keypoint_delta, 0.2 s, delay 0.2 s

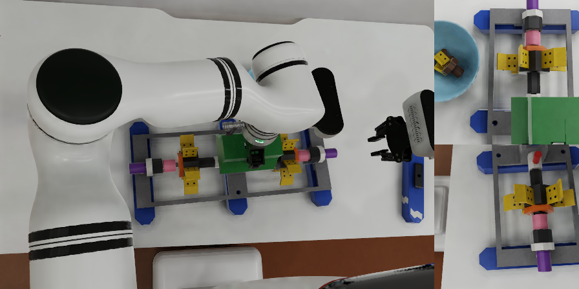R 446 684 177, -17 98 -2, -12 0 99, 24. L 178 676 163, 13 99 2, 12 1 -99, 46. Camera 892, 16 96 23, 99 -17 0

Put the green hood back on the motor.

R500500500500500495499500504 L506518502494499545506500454
